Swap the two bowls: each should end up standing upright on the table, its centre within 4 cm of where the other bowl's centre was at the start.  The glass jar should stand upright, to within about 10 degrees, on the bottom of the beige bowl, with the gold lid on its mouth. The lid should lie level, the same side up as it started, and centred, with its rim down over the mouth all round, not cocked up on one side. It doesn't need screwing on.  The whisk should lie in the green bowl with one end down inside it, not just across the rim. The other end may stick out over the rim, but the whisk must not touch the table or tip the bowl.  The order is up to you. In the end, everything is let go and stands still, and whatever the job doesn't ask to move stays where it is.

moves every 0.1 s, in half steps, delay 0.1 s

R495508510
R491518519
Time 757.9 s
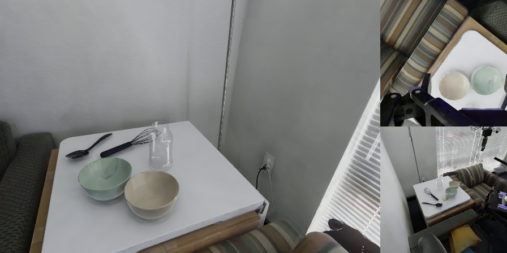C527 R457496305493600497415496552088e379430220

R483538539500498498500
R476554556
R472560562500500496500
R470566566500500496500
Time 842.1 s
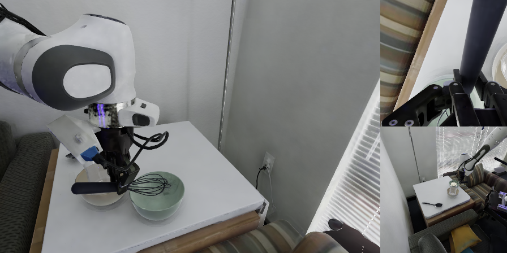C527 R463592343497600497428500570022e416449271

R495526486504506498490
R495524486502506498490
R497522486
R497522486502506498490
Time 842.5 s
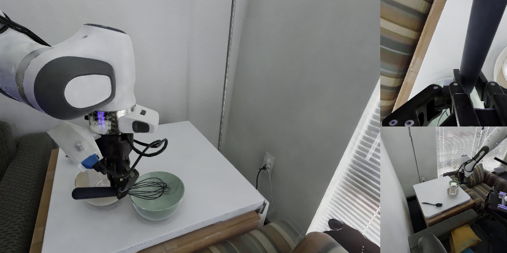C527 R463595343496600497428499570022e418451272

R499516488504506498490
R499512488504506498490
R501508488502504498490
R501504488502504498490
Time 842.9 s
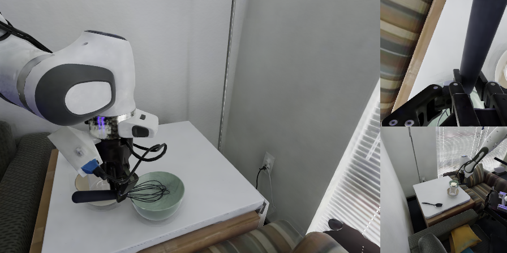C527 R463597343496600497428499570022e418452273

R501502488502504498490
R501502488502506498490
R501502488502506498490
R501502488502506498490
R501502488502506498490
R501502488502506498490
R499502490502504498490
R495502492
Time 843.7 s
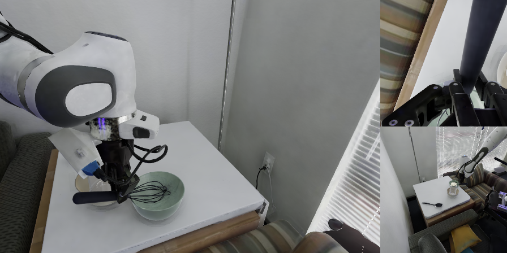C527 R464597342496600498429499571022e418452273

R494500494
R494498496
R494496496
R494496496
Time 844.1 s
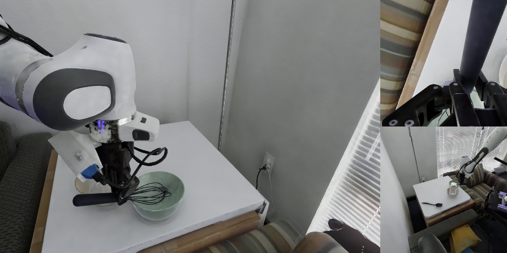C527 R464598342497600498429499571022e418452273

R494496496
R496494496
R496494496
R496494498
R496494498
R496494498
R498494496500502498522
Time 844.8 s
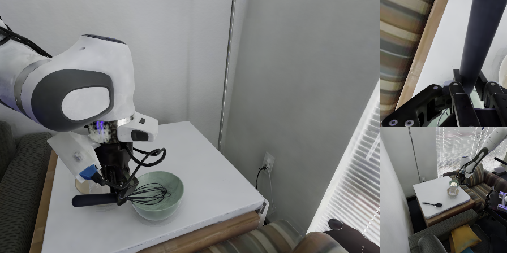C527 R463598342497600498429499571022e418452273

R498494496500502498522
R498494496500502500522
R496494496500502500514
R496492496
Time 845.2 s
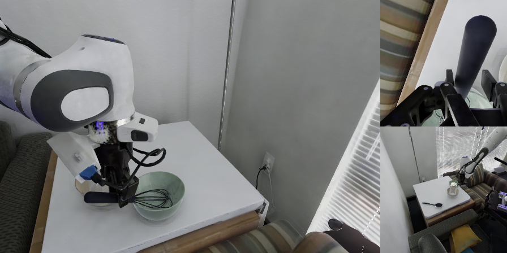C527 R463598342497600498430499571044e418452273

R498492496
R498494496
R496494496
R496494496
R496494496
R498494496
R498494496
R498486496
R498478496
R498452496
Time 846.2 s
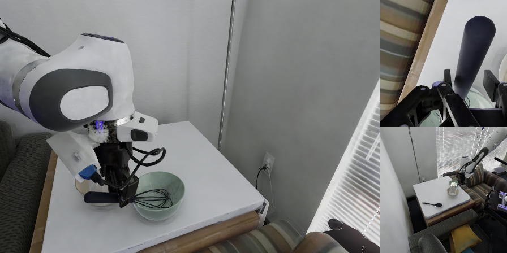C527 R463598342497600499430499571044e417451272

R496430496
R493412492
R491402489
R489416487
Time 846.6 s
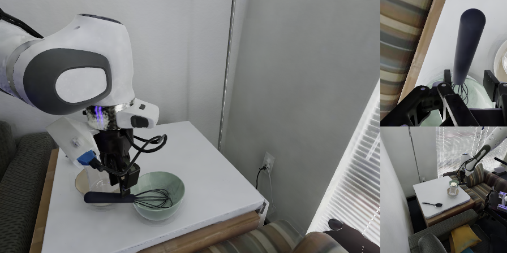C527 R465588343499600500430499572044e414447269

R487436487
R485464487496498504500
R485486487496498504500
R487496489494498504500
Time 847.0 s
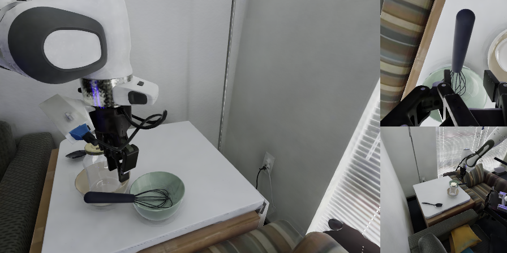C527 R464580343499600500431499572044e411443265

R489500491494498504500
R491498493496498504500
R491498493496498504500
R491498493496498504500
R492496495496498504500
R492496495496498504500
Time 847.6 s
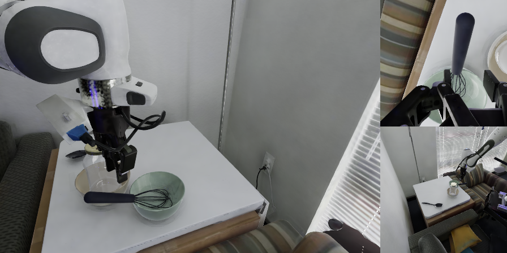C527 R464580342498600500431499572044e411443265

R494496494
R496496496
R496496496
R496496496
R496496496
R496496496
R498494498
